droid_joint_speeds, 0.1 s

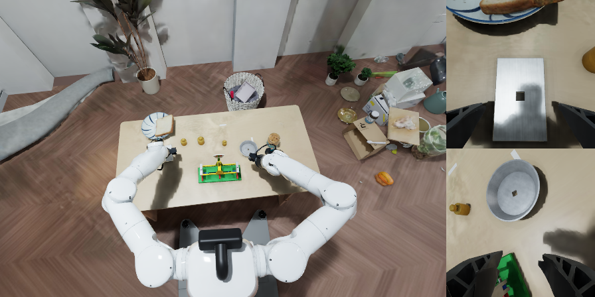R joints 10 -34 -38 -99 163 7 -30, 495 -199 100, 42 27 -86, -42 -78 -46, 43. L joints -3 -53 41 -64 -139 25 26, 595 305 49, 42 6 -91, 14 -99 0, 78. Camera 1 -6 1289, 44 -2 -90, -5 -100 0

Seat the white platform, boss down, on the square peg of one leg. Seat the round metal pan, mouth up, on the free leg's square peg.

[-0.35, -0.29, 0.14, 0.99, 0.38, 0.62, 0.24, 0.44, 0.00, 0.00, 0.00, 0.00, 0.00, 0.00, 0.00, 0.00]
